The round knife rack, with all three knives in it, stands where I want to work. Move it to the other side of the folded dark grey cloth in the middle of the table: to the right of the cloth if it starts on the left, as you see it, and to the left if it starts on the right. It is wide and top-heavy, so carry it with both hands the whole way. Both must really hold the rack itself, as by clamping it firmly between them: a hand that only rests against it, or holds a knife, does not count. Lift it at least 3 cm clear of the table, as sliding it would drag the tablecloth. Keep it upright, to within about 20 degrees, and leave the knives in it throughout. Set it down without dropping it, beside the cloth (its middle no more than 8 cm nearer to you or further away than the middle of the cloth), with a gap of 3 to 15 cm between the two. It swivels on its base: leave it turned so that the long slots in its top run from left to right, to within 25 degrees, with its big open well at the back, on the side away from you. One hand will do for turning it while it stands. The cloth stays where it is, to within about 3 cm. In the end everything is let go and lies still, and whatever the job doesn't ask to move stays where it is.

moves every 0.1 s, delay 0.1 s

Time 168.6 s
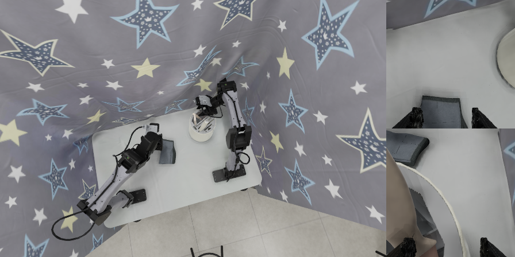C576 R510744335428566477479511597043 L460732301517577561598489487033

R500500505 L544486524511501494500
R499500504 L544486524511501493500
R499500503 L544487524510501494500
R499500502 L543488523510502494500
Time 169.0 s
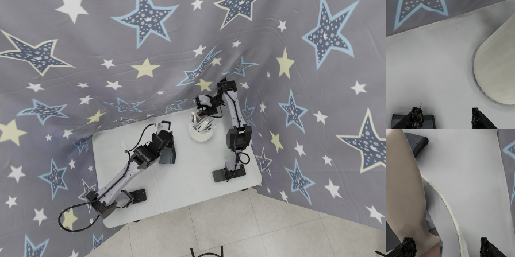C576 R510744336429566477478510597043 L473734306522574564597487482033

R499500502 L540488522510501494500
R499500502 L535487520509501494500
R499500502 L530486518509501494500
R499500502 L524484516508500494500
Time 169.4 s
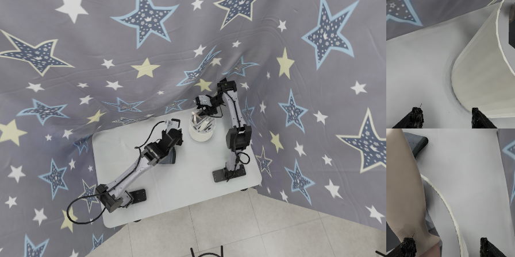C576 R510744336428566477478510597043 L484736310526571565596486477033

L521485514508500495500
L519485513508500495500
L518486512507500496500
L516486511507500496500
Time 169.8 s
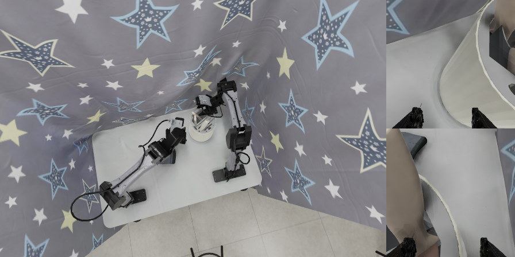C576 R510743336428566478478509597043 L489736312529569566596484476033

L516486511506500497500
L515487511506500497500
L516487511507500497500
L512487510506500497500
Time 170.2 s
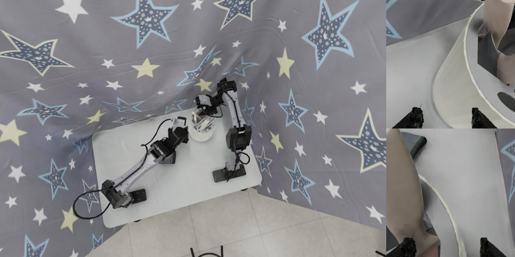C576 R510743336428566478478509597043 L492736313530568567595483475033

L510487509506500497500
L508486508506500498500
L507486508506499498500
L507486507505499498500
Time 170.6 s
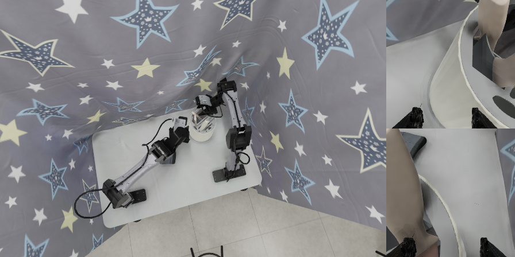C576 R510743336428566478478509597043 L493737313531567567595483474033

L507486507505500498500
L506488506505500498500
L503493504503500499500
L501497502
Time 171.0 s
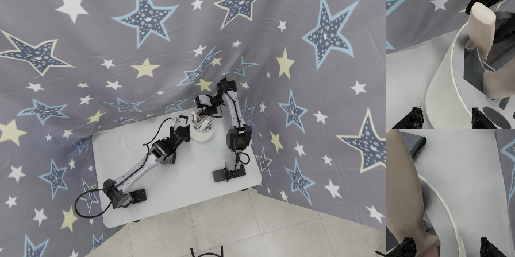C576 R510743336428566478478509597043 L494734315532564570595482474033

hold
hold
hold
hold
R501501502500501500460
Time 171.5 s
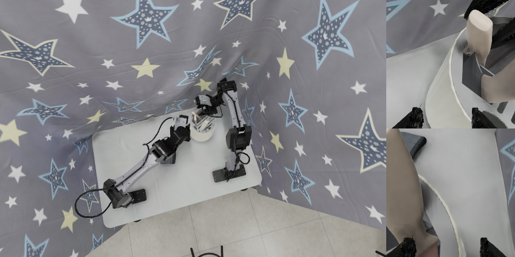C576 R510743336428566478478509597043 L495733315532564570595482474033

R501502503500501500460
R502503502500500500478 L503502506
R503505499498500498483 L507503512500501499500
R502505498498500499483 L509507518
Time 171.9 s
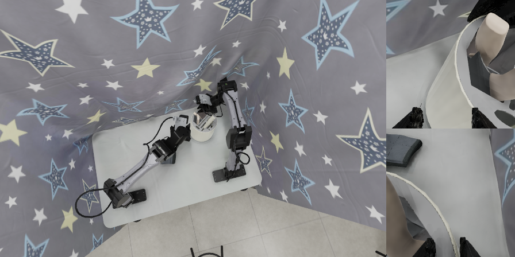C576 R509742337427565480479507598018 L495733316532563571595482474033

R502505498498500499483 L509511521500502500500
R502505498 L509512522
R502505498 L507510524499503499500
R502505498 L504506518499502498500
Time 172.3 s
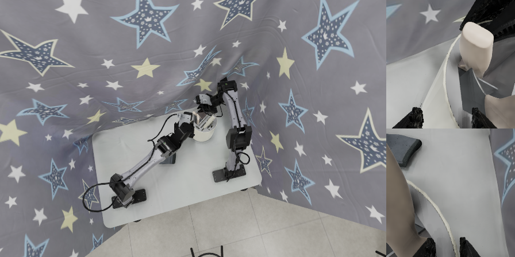C576 R509742337427565480479507598018 L499736321532563571595484472033

R502505498 L503506514499502497500
R502505497 L503508511499502497500
R502505498 L504510511499502498500
R502505498 L503510510
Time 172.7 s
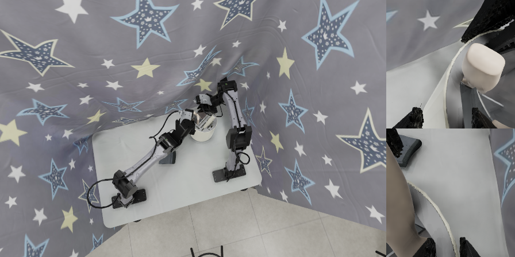C576 R509742337427565480479507598018 L501739326532563571594483472033

R502505497 L501509508
R502505497 L499508506
R502505498 L498511505
R502505498 L498514505
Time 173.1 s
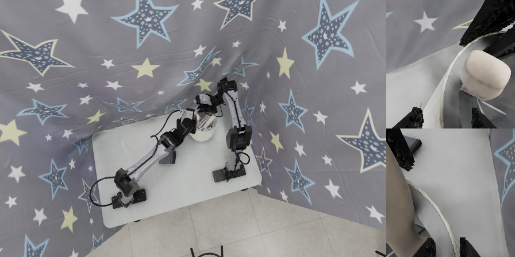C576 R509742338427565480479507598018 L502740327533562571594483471033

R502505497 L497517504497501500500
R502505497 L497519503496501501500
R502505497 L496519501495501501500
R502505497 L496517501496501501500
